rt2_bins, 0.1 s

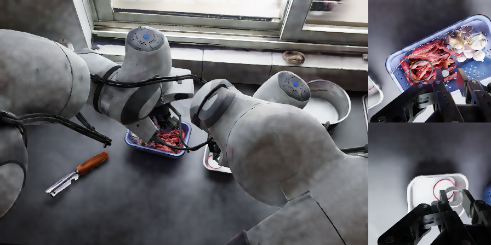R 413 -94 65, 0 29 -96, 6 96 29, 25. L 476 72 83, 1 -1 -100, 58 81 0, 24. Camera 3 -32 966, 48 4 -87, 8 -100 0

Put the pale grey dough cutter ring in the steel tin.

0 128 128 128 128 128 128 255 128 128 128 128 128 128 186
